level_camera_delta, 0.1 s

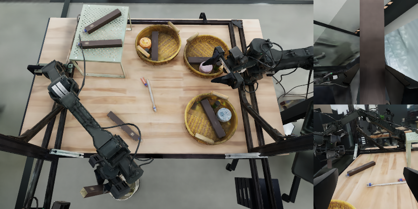R 212 653 376, -95 -1 -31, -31 16 94, 81. L -201 762 -56, -41 63 -66, 68 -28 -68, 27. Camera 854, 0 94 34, 100 0 0

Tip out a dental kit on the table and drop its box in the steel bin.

L482502491506494514495
